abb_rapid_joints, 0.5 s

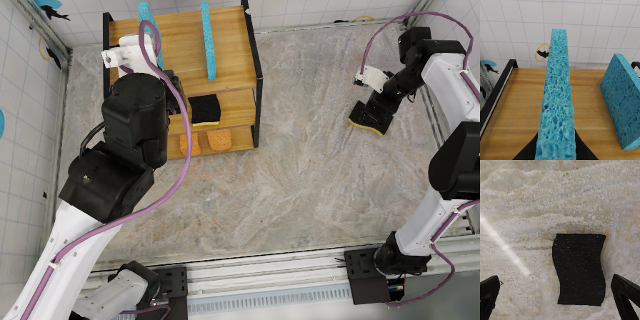R joints -8 117 97 -68 -13 -61, 400 -324 105, 7 22 -97, 80 -59 -7, 95. L joints -35 74 88 -35 -33 -14, 357 178 427, 95 2 -30, 3 -100 4, 8. Camera 28 58 873, 32 -2 -95, -9 -100 -1
T_ROB_R: MoveAbsJ [-7.5,116.6,97.5,-68.5,-13.3,-60.9], vmax, fine, tool0;
T_ROB_R: g_MoveTo 95.0;
T_ROB_L: MoveAbsJ [-34.8,73.9,87.9,-35.2,-33.1,-13.7], vmax, fine, tool0;
T_ROB_L: g_MoveTo 7.9;

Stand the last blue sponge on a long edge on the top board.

T_ROB_R: MoveAbsJ [-8.9,118.7,96.9,-65.7,-9.8,-65.8], vmax, fine, tool0;
T_ROB_R: g_MoveTo 95.7;
T_ROB_L: MoveAbsJ [-30.5,79.3,96.4,-40.4,-29.9,-12.2], vmax, fine, tool0;
T_ROB_L: g_MoveTo 3.0;
